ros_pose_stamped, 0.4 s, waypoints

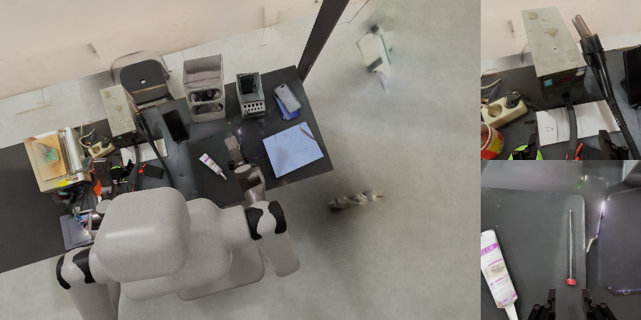R 287 -224 95, 47 6 -88, 12 -99 0, 28. L 362 238 223, 81 -11 -58, -14 -99 -1, 70. Camera 1 -172 1449, 20 -5 -98, -25 -97 0
right_pose: {position: {x: 0.2866, y: -0.2239, z: 0.0951}, orientation: {x: -0.967, y: -0.056, z: -0.246, w: 0.017}}
right_gripper: {position: 0.0285}
left_pose: {position: {x: 0.3621, y: 0.2376, z: 0.2229}, orientation: {x: 0.887, y: -0.067, z: 0.456, w: 0.027}}
left_gripper: {position: 0.0702}

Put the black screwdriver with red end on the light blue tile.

right_pose: {position: {x: 0.3253, y: -0.2217, z: 0.0737}, orientation: {x: -0.999, y: -0.053, z: -0.008, w: 0.000}}
right_gripper: {position: 0.0263}
